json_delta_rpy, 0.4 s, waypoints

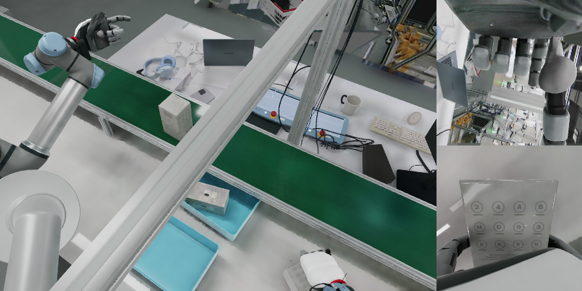R 433 -232 96, -1 0 -100, 54 84 0, 94, tips -28 62 215, -29 178 215, -33 93 138, -54 91 136, -77 93 132. L 718 821 540, 57 -79 22, 82 53 -21, 106, tips 5 64 206, 3 192 204, 21 107 130, 41 110 127, 63 116 119. Camera 19 -113 1278, 48 33 -82, 56 -83 0

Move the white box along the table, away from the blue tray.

{"right": {"position": {"x": -1.1, "y": -11.6, "z": 1.9}, "rotation": {"roll": 0.0, "pitch": 0.0, "yaw": -0.7}, "grip": 0.45, "thumb": {"thumb_x": 0.0, "thumb_y": -0.1, "thumb_z": 0.0}, "index": {"index_x": 0.1, "index_y": -0.7, "index_z": 0.1}}, "left": {"position": {"x": 0.0, "y": 0.0, "z": 0.1}}}
